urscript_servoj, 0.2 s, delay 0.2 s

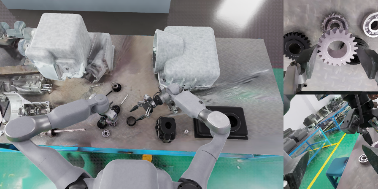R joints -159 -56 100 67 91 1 -88, 391 36 213, -57 82 -5, 76 50 -42, 84. L joints 130 42 -87 -111 -16 20 66, 400 206 84, 1 1 -100, -85 53 0, 60. Camera 77 -33 1231, 41 2 -91, 4 -100 -1
servoj([-2.7754, -0.9818, 1.7530, 1.1664, 1.5867, 0.0151, -1.5273]) # right
rq_move(14) # right
servoj([2.2639, 0.7279, -1.5207, -1.9415, -0.2805, 0.3578, 1.1566]) # left
rq_move(82) # left

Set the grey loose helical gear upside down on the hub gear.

rq_move(11) # right
servoj([2.3210, 0.7671, -1.5137, -1.9508, -0.2729, 0.4012, 1.0997]) # left
rq_move(202) # left
